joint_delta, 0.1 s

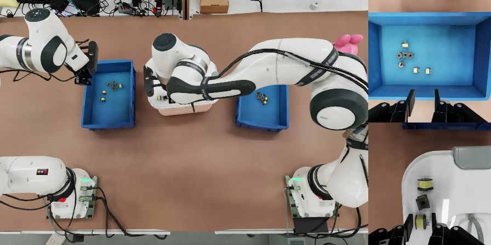R joints 37 34 29 -87 -18 118 -25, 350 78 178, 0 0 -100, 99 11 0, 33. L joints 0 -16 -12 -146 -4 130 77, 418 439 212, -1 0 -100, -100 -6 1, 34. Camera -87 23 1040, 35 0 -94, 0 -100 -1

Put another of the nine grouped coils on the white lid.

R501506500509498496500499 L500500500500500500500499
